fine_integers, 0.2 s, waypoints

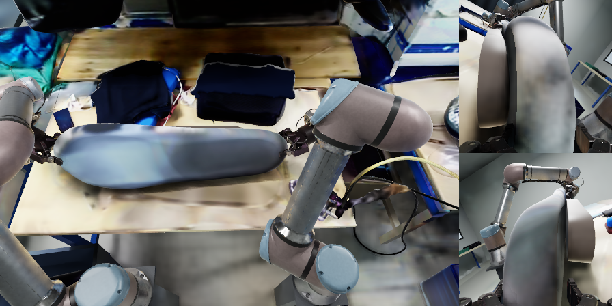R 438 -225 114, -34 93 -12, 88 27 -38, 70. L 423 501 177, -43 -84 -33, -84 24 48, 74. Camera -103 -20 1004, 52 -3 -86, -7 -100 -1
43788,-22534,11450,-12477,-11908,-6157,6981,42342,50052,17706,14013,-13143,3828,7362

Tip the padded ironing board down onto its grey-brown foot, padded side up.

44149,-22555,11947,-13345,-9149,-3387,3101,43662,50287,15218,13829,-10054,1626,3483
